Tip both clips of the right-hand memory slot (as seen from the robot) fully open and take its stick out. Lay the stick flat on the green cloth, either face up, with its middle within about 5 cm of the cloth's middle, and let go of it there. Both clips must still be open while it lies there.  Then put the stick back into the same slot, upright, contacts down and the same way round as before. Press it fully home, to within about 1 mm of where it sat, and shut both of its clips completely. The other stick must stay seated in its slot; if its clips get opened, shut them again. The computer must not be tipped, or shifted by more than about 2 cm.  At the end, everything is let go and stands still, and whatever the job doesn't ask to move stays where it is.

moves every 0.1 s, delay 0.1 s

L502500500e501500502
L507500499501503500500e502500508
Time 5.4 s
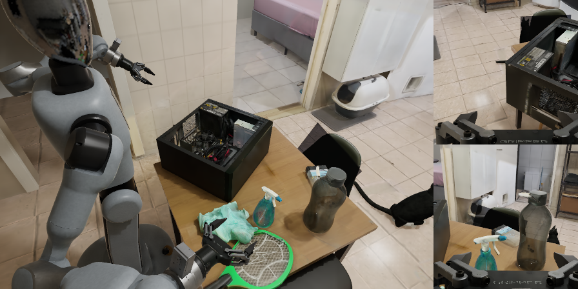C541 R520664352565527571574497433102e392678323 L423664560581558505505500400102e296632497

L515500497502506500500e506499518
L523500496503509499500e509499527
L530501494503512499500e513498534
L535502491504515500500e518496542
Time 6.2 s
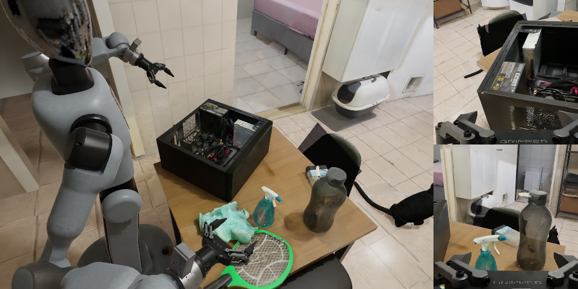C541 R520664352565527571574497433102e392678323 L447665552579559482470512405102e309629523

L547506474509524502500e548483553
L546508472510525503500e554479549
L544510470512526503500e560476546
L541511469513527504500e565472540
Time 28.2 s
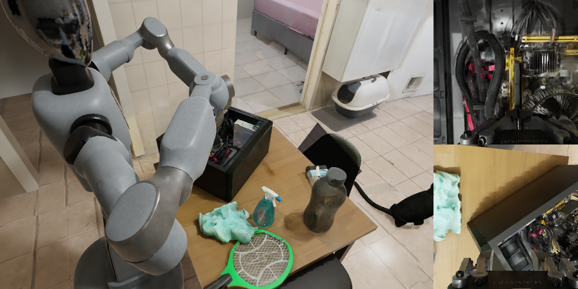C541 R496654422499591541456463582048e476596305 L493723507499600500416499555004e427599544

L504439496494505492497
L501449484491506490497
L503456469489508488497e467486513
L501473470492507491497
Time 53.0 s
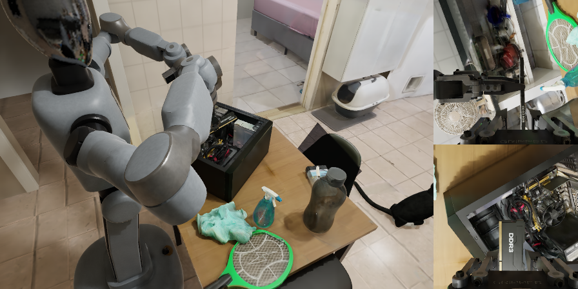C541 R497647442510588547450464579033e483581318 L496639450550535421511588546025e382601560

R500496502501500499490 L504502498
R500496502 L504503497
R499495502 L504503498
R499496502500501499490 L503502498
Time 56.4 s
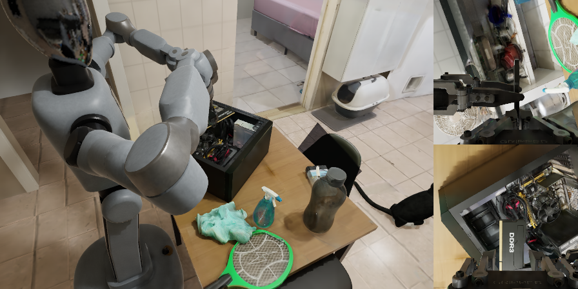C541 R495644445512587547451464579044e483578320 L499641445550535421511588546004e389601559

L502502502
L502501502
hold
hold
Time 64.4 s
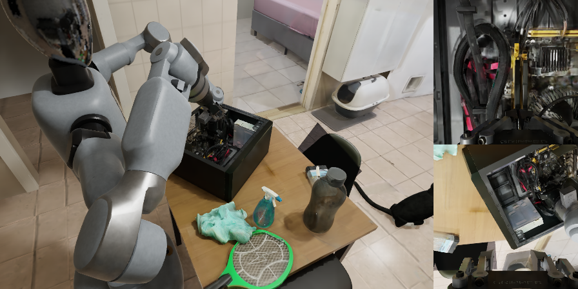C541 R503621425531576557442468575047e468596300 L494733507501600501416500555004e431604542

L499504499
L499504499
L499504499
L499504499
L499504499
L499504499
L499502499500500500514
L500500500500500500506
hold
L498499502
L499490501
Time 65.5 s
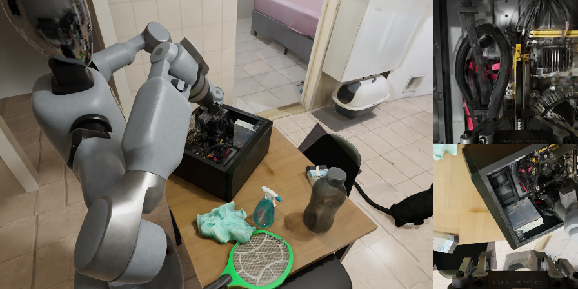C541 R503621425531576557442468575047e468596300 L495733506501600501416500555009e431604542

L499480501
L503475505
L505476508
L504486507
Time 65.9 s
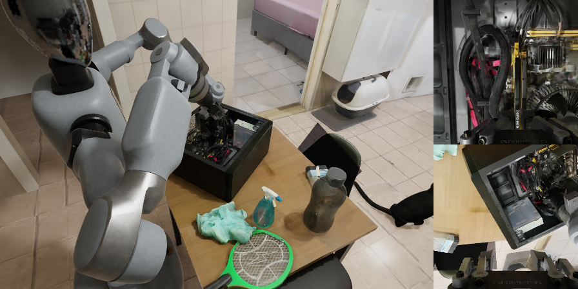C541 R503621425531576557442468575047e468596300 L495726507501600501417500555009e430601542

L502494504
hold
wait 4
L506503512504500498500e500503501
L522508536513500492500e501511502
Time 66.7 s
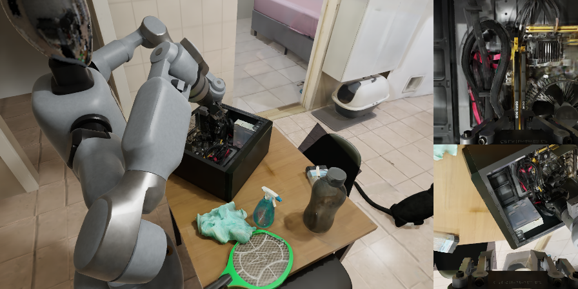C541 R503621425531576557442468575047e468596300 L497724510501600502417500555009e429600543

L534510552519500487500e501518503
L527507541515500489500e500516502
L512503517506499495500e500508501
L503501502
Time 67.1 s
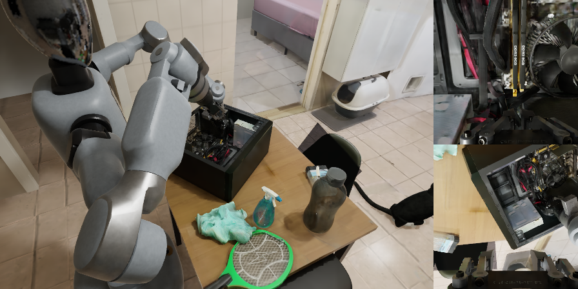C541 R503621425531576557442468575047e468596300 L507726526515596523417500555009e429604544

hold
hold
hold
L501507500500500500491
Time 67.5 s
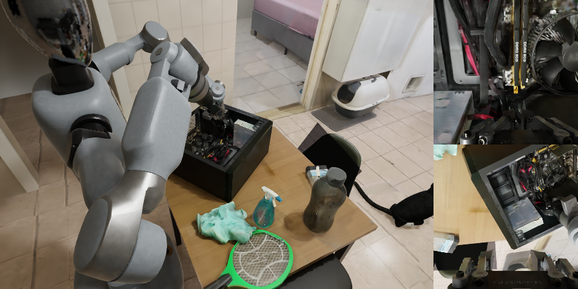C541 R503621425531576557442468575047e468596300 L507726526515596523417500555009e429605543

L501513501500500500491
L501512502
L500512503
L502513502
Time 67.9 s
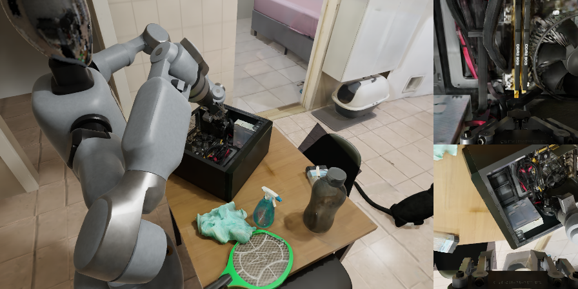C541 R503621425531576557442468575047e468596300 L508730527515596523416500555000e430607543

L500512501e507499494
L500512501e508498494
L501512502
L501509502
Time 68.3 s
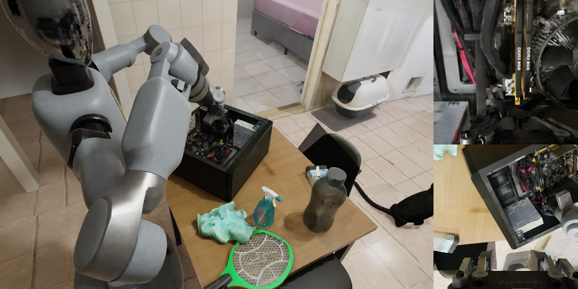C541 R503621425531576557442468575047e468596300 L508735527516596523416500555000e432608541

L498506499
L499502497
L497501495e504493496
L496501494e504492496
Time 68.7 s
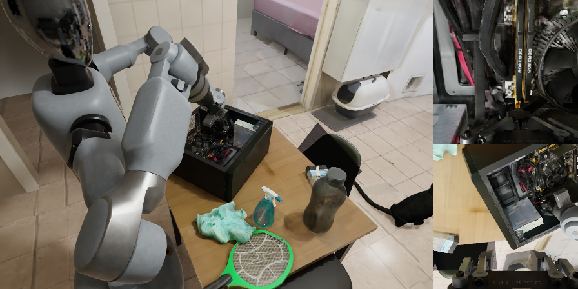C541 R503621425531576557442468575047e468596300 L508737527516596524416500554000e433608541

L495500493
L494501492
L494501491
L493501490
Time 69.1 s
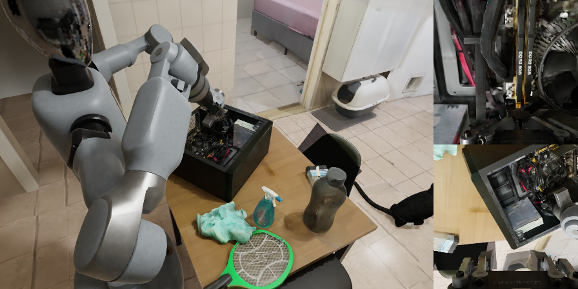C541 R503621425531576557442468575047e468596300 L507736526516596524416501554000e434606540

L494501492
L495501493e503493496
L498495498e502490497
L502488504
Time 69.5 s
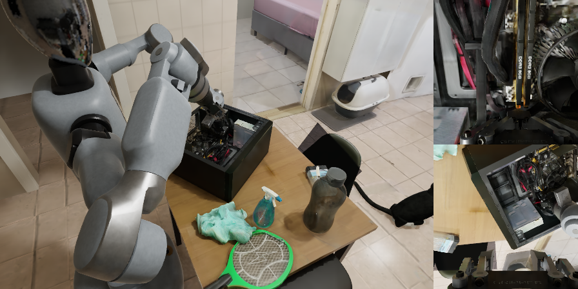C541 R503621425531576557442468575047e468596300 L507735525516596524416501554000e434604540

L500474501
L498461497
L499472493
L500490496
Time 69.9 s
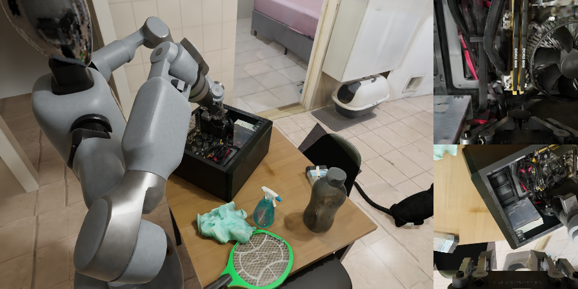C541 R503621425531576557442468575047e468596300 L506725524515596523416500555000e432599540

L497501500
L498501501
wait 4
L486505475495500503500e500503501
L454511423486500508500e499509503
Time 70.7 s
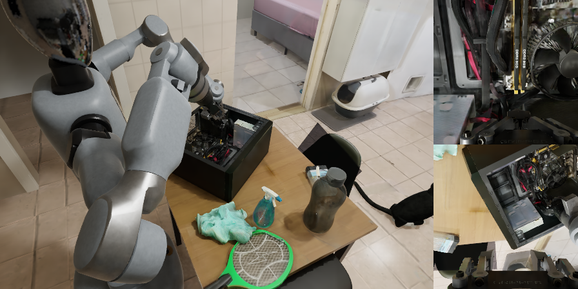C541 R503621425531576557442468575047e468596300 L505724523515596522416500555000e431598541

L426509383479501513500e499513504
L430503398482503513500e499512503
L465498452492502506500e500506501
L492499490
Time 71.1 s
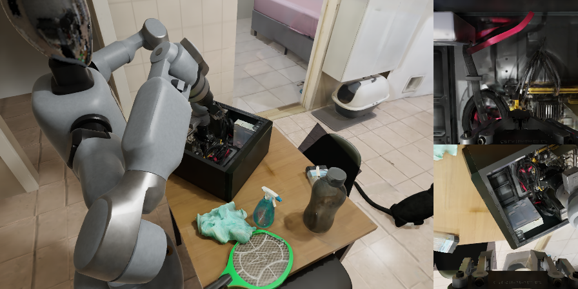C541 R503621425531576557442468575047e468596300 L482726488500600501416500555000e430601542

hold
hold
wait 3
L501505499
L501511499
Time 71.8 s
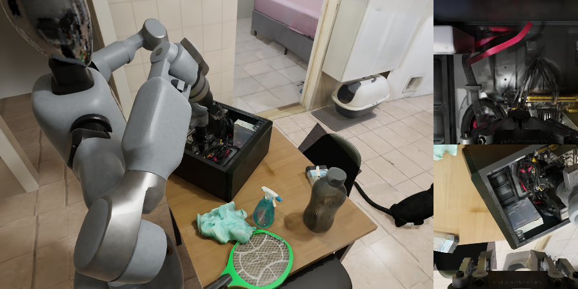C541 R503621425531576557442468575047e468596300 L481726487500600500416500555000e430602542

L499512499
L498513500
L500514500
L499511500
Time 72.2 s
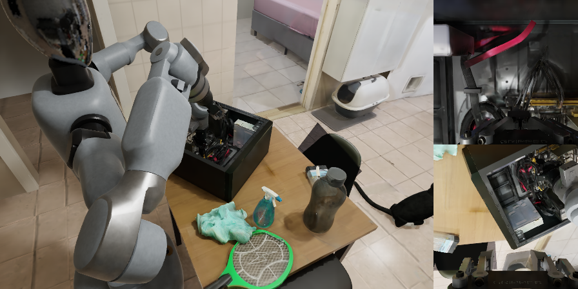C541 R503621425531576557442468575047e468596300 L481731486500600500416501555000e432604541

L500511500
L500513500
L499510501e506498494
L501504504e505493495
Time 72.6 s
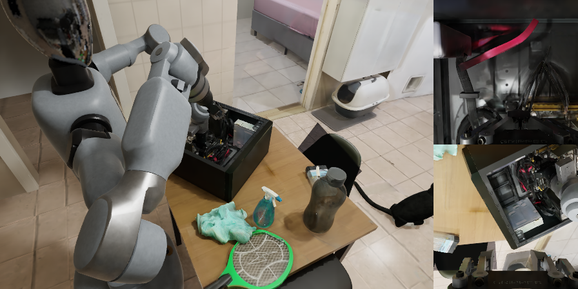C541 R503621425531576557442468575047e468596300 L481735486500600499416500555000e433606541

L505499507
L505498507
L505498507
L506497508
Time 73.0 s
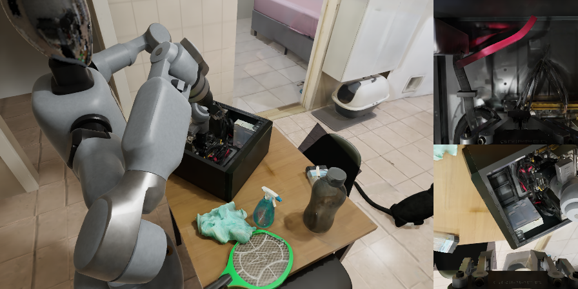C541 R503621425531576557442468575047e468596300 L481736487500600499417500555000e434605540

L507497509
L507497508
L508498509
L508498509
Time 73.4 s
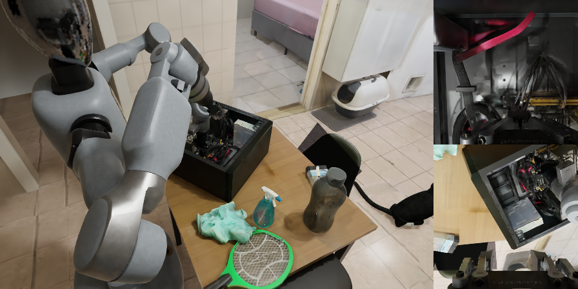C541 R503621425531576557442468575047e468596300 L482735488499600499417500556000e433604540

L507498508e502493497
L503492501e501489497
L499486494
L501473498
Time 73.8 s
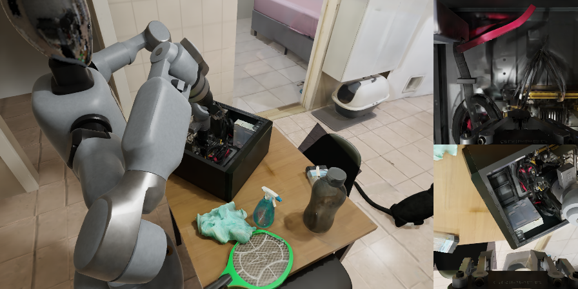C541 R503621425531576557442468575047e468596300 L483734489500600500416500555000e433602540

L505463505
L507474507
L503491501
L497501499
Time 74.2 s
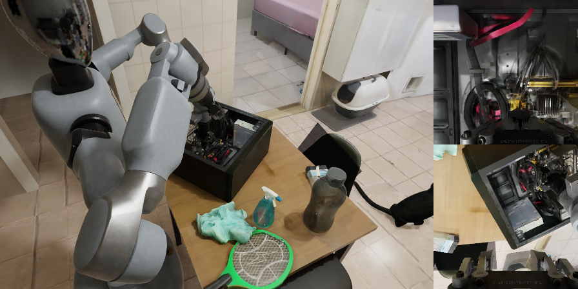C541 R503621425531576557442468575047e468596300 L485723491501600500416501555000e430596541

L498501499
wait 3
L507481512
L515461524
L527449533
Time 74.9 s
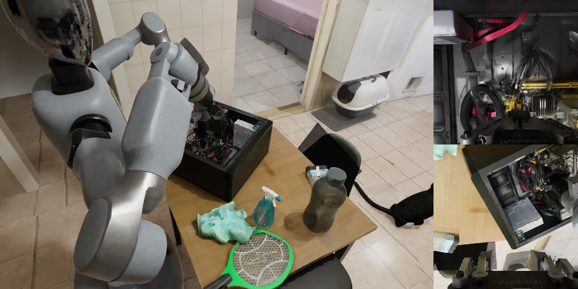C541 R503621425531576557442468575047e468596300 L484720493498600500417499556000e429594541

L526449532
L524450532
L526449532
L526450532
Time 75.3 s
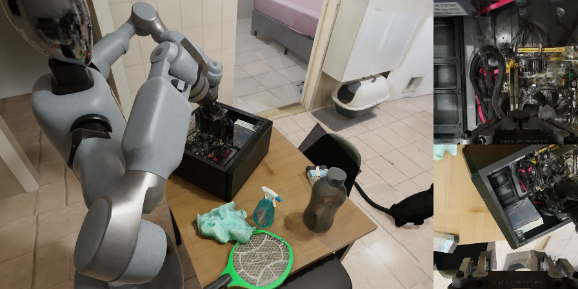C541 R503621425531576557442468575047e468596300 L492700505499600500417499556000e422586543

L525450532
L517468521
L509487509e499491496
Le501494497
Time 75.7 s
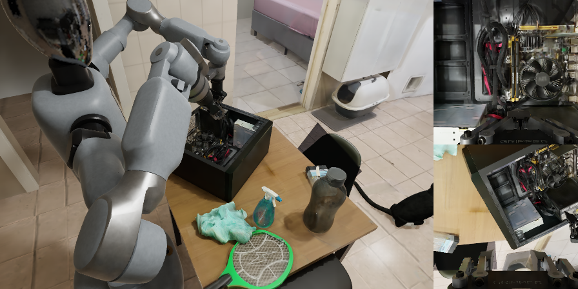C541 R503621425531576557442468575047e468596300 L500685514500600500416500555000e420581543

L502498501
L502498500
L502498500
L502499500
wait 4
L500500500500500500540
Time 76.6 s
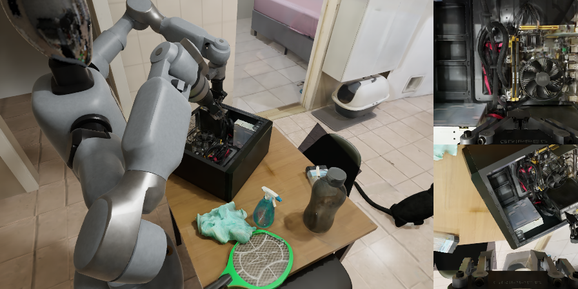C541 R503621425531576557442468575047e468596300 L500685515500600500416500555000e420580542

L500500500500500500540
L500500500500500500540
L500500500500500500523
L500500500500500500510
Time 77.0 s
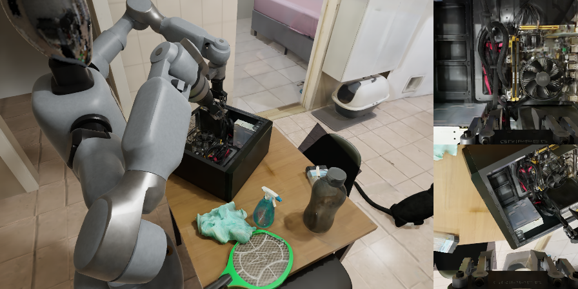C541 R503621425531576557442468575047e468596300 L500685515500600500416500555043e420580542

hold
hold
hold
hold
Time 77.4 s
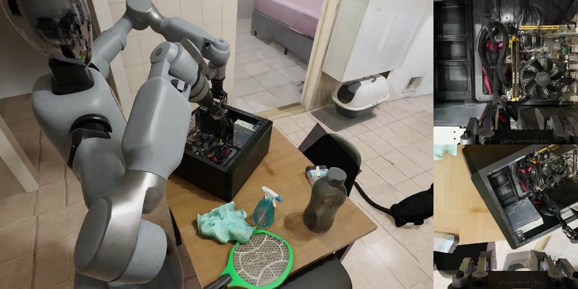C541 R503621425531576557442468575047e468596300 L500685515500600500416500555049e420580542

hold
hold
hold
hold
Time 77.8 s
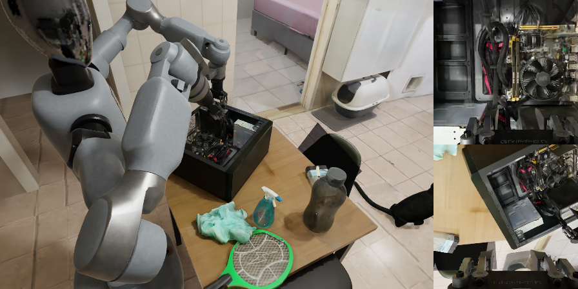C541 R503621425531576557442468575047e468596300 L500685515500600500416500555049e420580542

hold
hold
hold
hold
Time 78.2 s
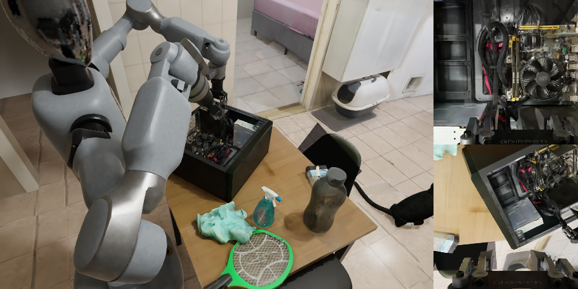C541 R503621425531576557442468575047e468596300 L500685515500600500416500555049e420580542

hold
hold
hold
hold
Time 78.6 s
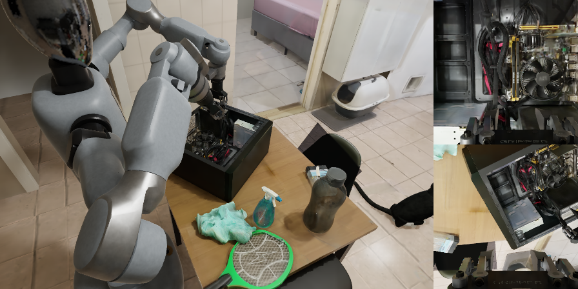C541 R503621425531576557442468575047e468596300 L500685515500600500416500555049e420580542

done
